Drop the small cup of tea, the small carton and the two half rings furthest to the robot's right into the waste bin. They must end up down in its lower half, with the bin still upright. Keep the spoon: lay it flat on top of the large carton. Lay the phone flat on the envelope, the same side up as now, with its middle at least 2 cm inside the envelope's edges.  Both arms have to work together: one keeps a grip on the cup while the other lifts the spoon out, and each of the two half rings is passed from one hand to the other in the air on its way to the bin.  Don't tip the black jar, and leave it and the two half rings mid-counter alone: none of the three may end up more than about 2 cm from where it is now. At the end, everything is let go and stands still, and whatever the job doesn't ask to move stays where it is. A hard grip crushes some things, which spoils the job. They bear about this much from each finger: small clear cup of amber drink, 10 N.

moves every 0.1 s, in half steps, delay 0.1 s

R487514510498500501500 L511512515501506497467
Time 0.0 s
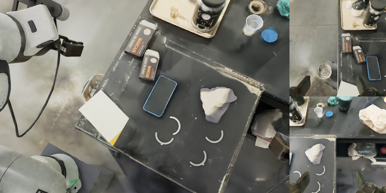C575 R585653262524587544590498456088e503610133 L448656329524587544590498456088e395611187

R474528519495500503500 L520524528503514494467
R448556541491500505500 L543548559506528487469
R425576561488502507500 L563570582508540482485
R404596582485502511500 L581590601508550477500
R395608590484502512500 L593602615507556475500
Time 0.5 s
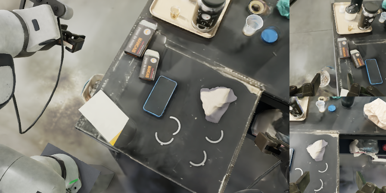C575 R577663267522590538590497457088e505606137 L454664339537582544581495442055e390605200

R391616595482504513500 L597606622507556475500
R392618596482504513500 L595606630508556477500
R392618596482504513500 L592598636509556479500
R390618597481504515500 L586584635511552480500
R421578575486502512500 L566558612510540485500e488516705
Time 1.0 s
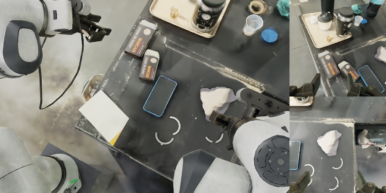C575 R559683280518594528590496457088e512594150 L469683356561573530556486418055e380594237

R418576579487502514500 L567554609513540483500e486542690
R446544559493504511500 L549536582511530487500
R429560568491504512500 L559546591510534481500
R411578578488504511500 L573554599511542475500
R392598589485504513500 L588566613511552466500
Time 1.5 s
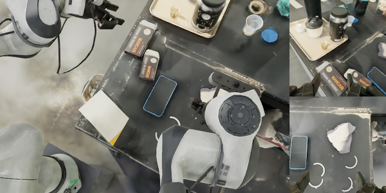C575 R547698291513597520590497457088e519585171 L478697373570569519535490407055e379600271

R382614600483504514500 L602578622509558460500
R385620605480504514500 L605586624508560458500
R394622609480504514500 L603594628508560458500
R397622610479506516500 L597596629507558459500
R428588587486506512500 L571572600504540468500e545702619
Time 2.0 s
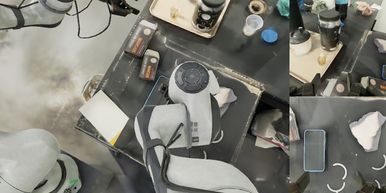C575 R524720306506600507590497457088e529584203 L495713394583555491493494400055e383627304

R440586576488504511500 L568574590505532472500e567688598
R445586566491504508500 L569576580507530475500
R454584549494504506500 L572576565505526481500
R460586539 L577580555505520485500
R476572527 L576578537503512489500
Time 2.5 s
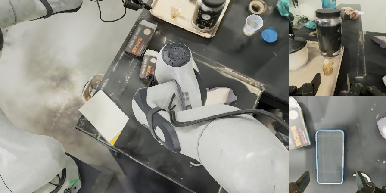C575 R515735315500600500590500456088e538592226 L507726405586546477475497403055e395653320

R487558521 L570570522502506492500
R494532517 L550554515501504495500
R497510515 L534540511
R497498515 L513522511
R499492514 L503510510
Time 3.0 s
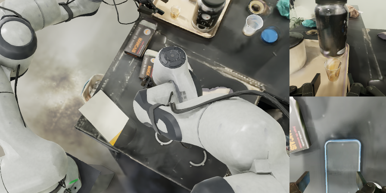C575 R513745316499600499590501456088e540597235 L519738407586543474472498404055e408665324

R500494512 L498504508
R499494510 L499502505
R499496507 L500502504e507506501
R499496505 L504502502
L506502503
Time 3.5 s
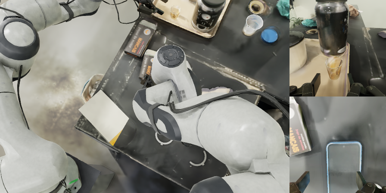C575 R512744318500600500589500455088e540597235 L518738408586543473471499404055e409667324

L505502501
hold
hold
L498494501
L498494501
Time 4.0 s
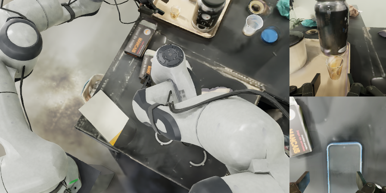C575 R513744318500600500589500455088e540597235 L519739408586543473471500404055e411668324

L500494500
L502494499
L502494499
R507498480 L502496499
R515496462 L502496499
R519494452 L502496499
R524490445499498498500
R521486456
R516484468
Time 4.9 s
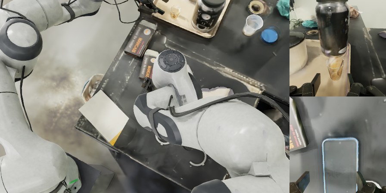C575 R514745314500600500589500455088e540597233 L519739408587542473471500404055e411668324

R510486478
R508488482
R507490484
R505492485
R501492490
